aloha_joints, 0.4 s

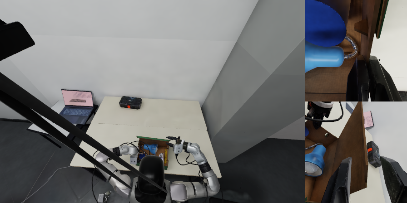R joints -25 -80 2 -17 38 -18 49, 276 -99 282, 35 90 -24, 64 -4 77, 36. L joints -89 75 -86 -27 35 -22 -59, 269 124 91, 35 -3 -94, 8 100 0, 2. Camera -79 -15 1034, 69 4 -72, 5 -100 0
[-1.547, 1.305, -1.505, -0.466, 0.604, -0.390, -1.024, 0.03, -0.433, -1.398, 0.032, -0.292, 0.671, -0.321, 0.847, 0.44]

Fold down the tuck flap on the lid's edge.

[-1.545, 1.305, -1.508, -0.470, 0.597, -0.387, -1.031, 0.00, -0.441, -1.393, 0.043, -0.296, 0.668, -0.311, 0.842, 0.38]
